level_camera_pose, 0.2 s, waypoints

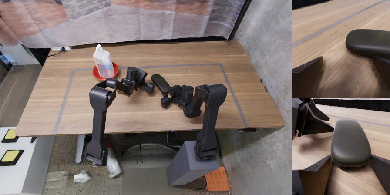R 132 822 582, -53 37 76, 82 -1 57, 59. L 11 811 663, 57 50 65, 75 0 -66, 86. Camera 834, 0 84 55, 100 0 0
R533705395447537576582499557059 L503703416557550565575500434086

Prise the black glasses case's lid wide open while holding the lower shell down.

R533706395447538576582500558044 L504702417557550565575500434086
